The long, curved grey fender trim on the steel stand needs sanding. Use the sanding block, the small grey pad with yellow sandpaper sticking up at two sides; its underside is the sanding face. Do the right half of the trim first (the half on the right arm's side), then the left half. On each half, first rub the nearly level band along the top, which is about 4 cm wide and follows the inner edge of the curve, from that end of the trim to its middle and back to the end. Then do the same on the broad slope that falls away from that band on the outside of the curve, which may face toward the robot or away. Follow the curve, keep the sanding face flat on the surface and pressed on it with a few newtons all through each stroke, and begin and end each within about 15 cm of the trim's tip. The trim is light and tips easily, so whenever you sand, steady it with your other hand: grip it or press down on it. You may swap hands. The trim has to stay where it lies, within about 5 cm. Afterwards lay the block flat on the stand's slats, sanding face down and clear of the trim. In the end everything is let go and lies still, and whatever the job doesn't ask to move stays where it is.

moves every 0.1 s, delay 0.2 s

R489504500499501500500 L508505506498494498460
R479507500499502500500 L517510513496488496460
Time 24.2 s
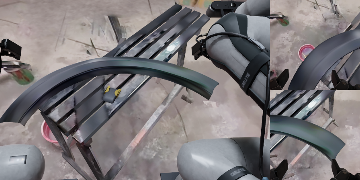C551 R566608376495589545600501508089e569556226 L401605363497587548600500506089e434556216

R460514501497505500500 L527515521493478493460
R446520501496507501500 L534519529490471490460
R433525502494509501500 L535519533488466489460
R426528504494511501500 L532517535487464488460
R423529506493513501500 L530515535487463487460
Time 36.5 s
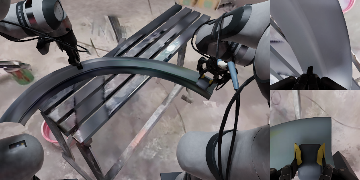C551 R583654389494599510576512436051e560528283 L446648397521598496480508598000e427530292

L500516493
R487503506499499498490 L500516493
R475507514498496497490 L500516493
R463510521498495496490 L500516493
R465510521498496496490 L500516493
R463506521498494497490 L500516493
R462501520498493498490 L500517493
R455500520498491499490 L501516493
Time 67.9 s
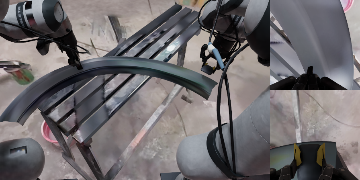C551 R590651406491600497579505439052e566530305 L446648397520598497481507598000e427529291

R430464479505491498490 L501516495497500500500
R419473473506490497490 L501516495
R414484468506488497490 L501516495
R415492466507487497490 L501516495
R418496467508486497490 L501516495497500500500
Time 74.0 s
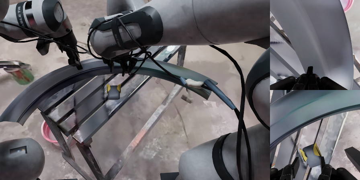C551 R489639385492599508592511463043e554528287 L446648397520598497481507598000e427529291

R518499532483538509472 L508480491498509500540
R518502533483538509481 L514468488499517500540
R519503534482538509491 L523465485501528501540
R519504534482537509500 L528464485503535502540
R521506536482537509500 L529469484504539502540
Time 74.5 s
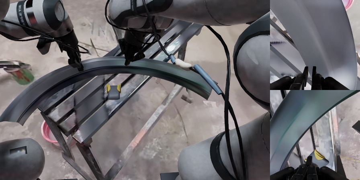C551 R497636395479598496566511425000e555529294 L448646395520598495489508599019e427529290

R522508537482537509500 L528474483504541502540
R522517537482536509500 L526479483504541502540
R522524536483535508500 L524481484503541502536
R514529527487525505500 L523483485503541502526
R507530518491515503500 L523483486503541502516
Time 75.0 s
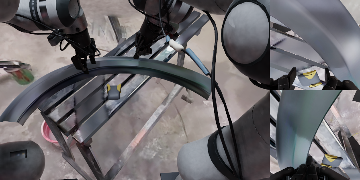C551 R506639407463593491527501404000e556530304 L460642390515599492534503594068e430529286

R500525512494509501500 L523484486504542502506
R497519509497506500500 L523484486504542502500
R497515508498505499500 L524485486504541502500
R497513507498504499500 L524486486504541502500
R497513506498504499500 L525489486504541502500
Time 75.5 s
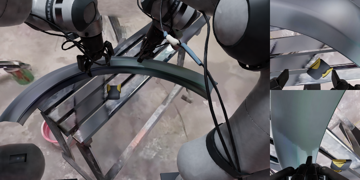C551 R510648411458590489513494401000e557532313 L470642385509599491575500566089e431529285

R498513505499504499500 L526492486505541502500
R498512505499503499500 L523500488505538502500
R498511503499503499500 L520507491505536502500
R498509503499503499500 L511506495504525501500
R498508503 L504502499502515501500
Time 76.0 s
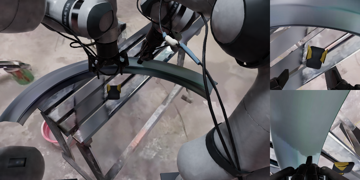C551 R510650411458590489512493401000e557533315 L481643379502600492597499523089e433529284

R498508502 L499497503501508500500
R498508502 L498494505501504500500
R498508502 L498493505501503500500
R498508502 L498492505502503500500
R498507501 L498492505
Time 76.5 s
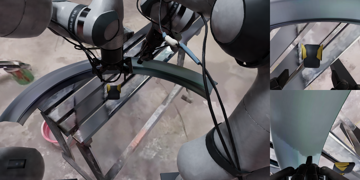C551 R510651412458590489512494401000e557533315 L483646377501600493600500508089e433529284

R499507500 L499492504
R500507499 L499493502
R500507499 L500495500
R500507499 L500497498
R500507499 L500499497
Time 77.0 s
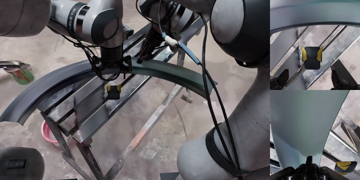C551 R509651412458590490509493401000e556533315 L483644379501600495600499505089e433529284

R500507499 L499500497
R500507499 L498501497
R500507499 L498501497
R500507499 L498501497
R500507499 L499501497
R500507499 L499501498
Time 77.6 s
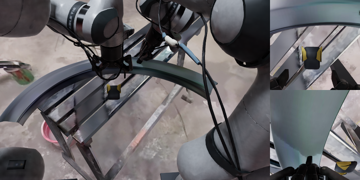C551 R509651412458590490509493401000e556533315 L483644379501600496600499505089e433529283

R500507499
R500507499
R500507499
R500507499 L500510500
R500507499 L500520500
R500507499 L500533500499499500500
R500507499 L502543503
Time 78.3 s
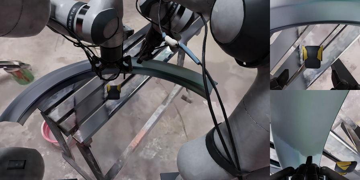C551 R509651412458590490509493401000e556533315 L482644378500600495600500505089e433529284

R500507499 L505548505
R500507499 L507548506
R500507499 L509538506501498498500
R500507499 L510528506501498498500
R500507499 L510517506502498498500
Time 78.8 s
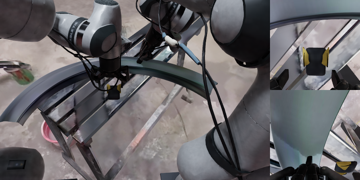C551 R509651412458590490509493401000e556533315 L480657377499600493600501504089e432530290

R500507499 L509511506502498499500
R500507499 L508507506503498499500
R500507499 L508506506503498499500
R500507499 L509506506503498499500
R500507499 L508506505502498499500
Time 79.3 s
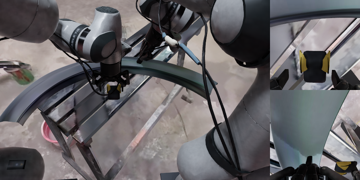C551 R509651412458590490509493401000e556533315 L481662377499600492600501505089e432531295

R500507499 L509506504502498498500
R500507499 L509505504502498498500
R500507499 L509505504502498498500
R500507499 L507504503
R500507499 L504503502
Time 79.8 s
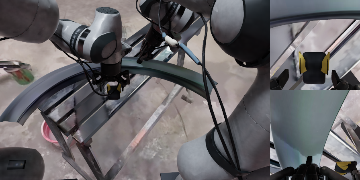C551 R509651412458590490509493401000e556533315 L481663378500600493600501505089e432531296

R500507499 L501502502
R500507499 L499500502
R500507499 L498499502
R500507499 L498499501
R500507499
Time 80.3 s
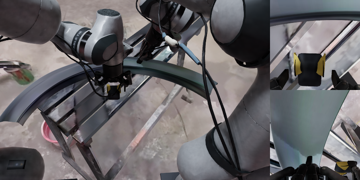C551 R509651412458590490509493401000e556533315 L483664378501600494600499507089e432531297

R500507499
R500507499
R500507499
R500507499 L500499500500501500460
R500507499 L500499500500501500460
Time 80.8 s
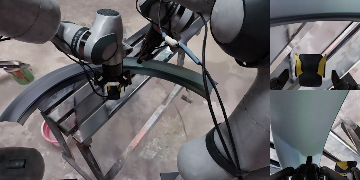C551 R509651412458590490509493401000e556533315 L483664379501600494600500507089e432531297

R500507499 L500499500500500500460
R500507499 L500499500500500500460
R500507499 L500499500500500500460
R500507499 L499499500500500500460
R500507499 L500499500500500500460
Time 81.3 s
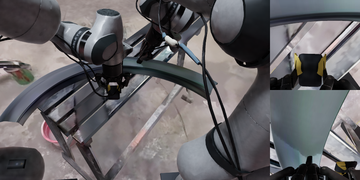C551 R509651412458590490509493401000e556533315 L483664378501600494600500507053e432531297

R500507499 L500499500500500500460
R500507499 L500499500500500500460
R500507499
R500507499
R500507499
R500507499
R501510498 L500488500
R501513498 L500476500
R501515497 L497456499500498500490
R501518497 L494438497500497500490
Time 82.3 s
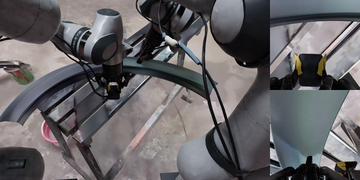C551 R509651412458590490509493401000e556533315 L483663379501600494600500507051e432531296

R501518497 L476431490501491499490
R501518497 L459430483502487498490
R501518496 L438446475503481498490
R501518496 L424461469504478497490
R501518496 L417480464504475497490
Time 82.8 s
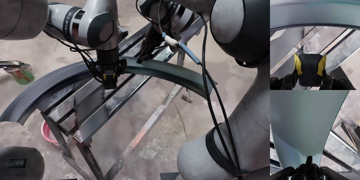C551 R509651413458590490509493401000e556533315 L477645379502600496598499518051e433529281

R501518496 L416492462504474496490
R501518496 L418499461505472496490
R501518496 L420501462505472495490
R501517496 L422502463506471495490
R501518496 L423501465507470495490
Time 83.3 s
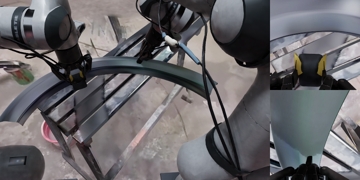C551 R509651413458590490509493401000e556533315 L447638369504600501587496548051e435532255

R501518496 L424503467507471495490
R501518496 L426504469507471495490
R501518496 L429508472507474496490
R501518496 L431512475506477497490
R501518496 L446520482505484499490
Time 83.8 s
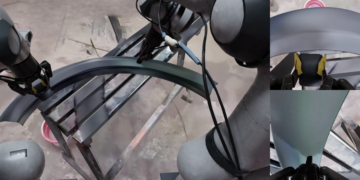C551 R509651413458590490509493401000e556533315 L417640357507599509565489576051e441539240

R501518496 L460526488504490499490
R501518496 L479524495503496499490
R501518496 L491519500
R501518496 L497513503
R501518496 L499509504e497493511
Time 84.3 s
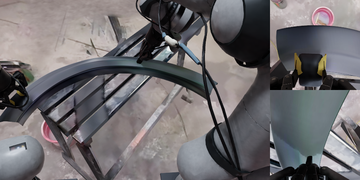C551 R509651413458590490509493401000e556533315 L400647350506599514548485586051e446541239

R501518496 L500506505e498494509
R501518496 L500505505
R501518496 L501504505
R501518496 L501503505
R501518496 L502503504
